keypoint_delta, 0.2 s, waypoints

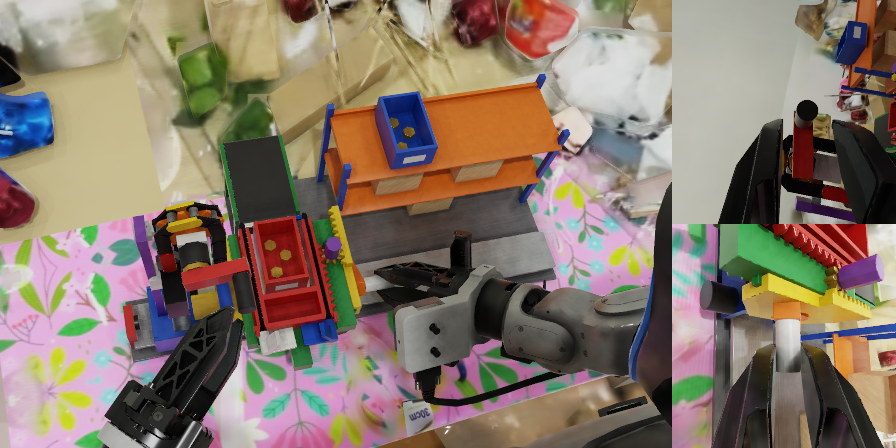R 109 642 267, -72 56 41, -15 -71 69, 13. L -25 515 176, 51 -13 85, 18 98 5, 27. Camera 715, 9 89 45, 100 -10 0

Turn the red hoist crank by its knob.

R499499500501497503503505496 L504499507499496499501505499
